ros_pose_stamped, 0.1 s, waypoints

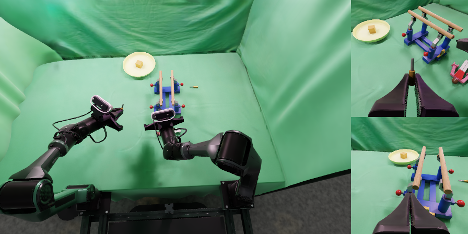R 320 7 131, 92 22 -32, 23 -97 -3, 0. L 318 180 151, 66 -55 -51, -64 -77 2, 9. Camera -89 -36 883, 45 -2 -89, -3 -100 1
right_pose: {position: {x: 0.3201, y: 0.0072, z: 0.1313}, orientation: {x: -0.809, y: -0.083, z: -0.576, w: 0.079}}
right_gripper: {position: 0.0000}
left_pose: {position: {x: 0.3177, y: 0.1802, z: 0.1509}, orientation: {x: 0.820, y: -0.290, z: 0.462, w: 0.173}}
left_gripper: {position: 0.0093}

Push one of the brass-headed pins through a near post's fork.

right_pose: {position: {x: 0.3269, y: 0.0038, z: 0.1267}, orientation: {x: -0.816, y: -0.076, z: -0.571, w: 0.054}}
left_pose: {position: {x: 0.3185, y: 0.1832, z: 0.1551}, orientation: {x: 0.818, y: -0.286, z: 0.470, w: 0.169}}
left_gripper: {position: 0.0000}
